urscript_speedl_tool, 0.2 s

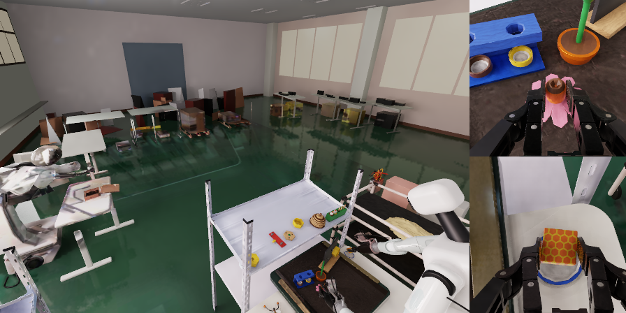R 894 1381 1283, -25 74 62, 93 0 38, 37. L 551 1348 952, -4 51 86, 100 0 4, 22. Camera 1421, 0 42 91, 100 0 0

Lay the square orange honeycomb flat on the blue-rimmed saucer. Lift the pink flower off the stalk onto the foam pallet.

speedl(in_tool([-0.013, -0.001, 0.003, -0.01, 0.01, 0.00]), a=5) # right
rq_move(254) # right
speedl(in_tool([-0.013, -0.001, 0.002, 0.00, 0.00, 0.00]), a=5) # left
rq_move(255) # left
